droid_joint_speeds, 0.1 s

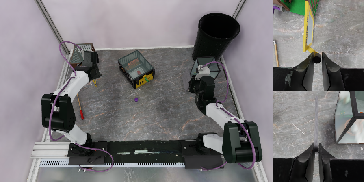R joints 3 69 25 22 -2 4, 352 -282 131, 93 8 -37, 5 -100 -8, 6. L joints -8 92 68 -25 -18 -20, 409 288 146, 65 22 -73, 31 -95 -1, 13. Camera -176 1 949, 50 4 -86, 0 -100 -4

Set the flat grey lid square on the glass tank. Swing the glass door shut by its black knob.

[0.74, 0.06, 0.26, -0.24, 0.88, -0.44, 1.00, 0.36, -0.15, -0.16, 0.08, 0.38, 0.42, 1.00]
